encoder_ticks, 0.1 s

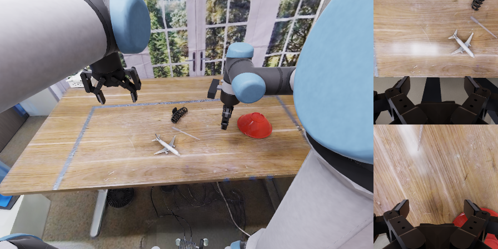R joints -184 -81 115 -125 -90 -72, 499 -152 112, 0 0 -100, 93 -38 0, 85. L joints -202 -101 106 -95 -90 -22, 429 216 299, 0 0 -100, 0 -100 0, 85. Camera 0 46 623, 69 -5 -72, -8 -100 -1
-49,1132,3362,629,1024,1230,85,-255,898,3259,963,1021,1793,85

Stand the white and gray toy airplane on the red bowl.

84,1170,3356,595,1024,1478,84,-255,898,3259,963,1021,1793,85
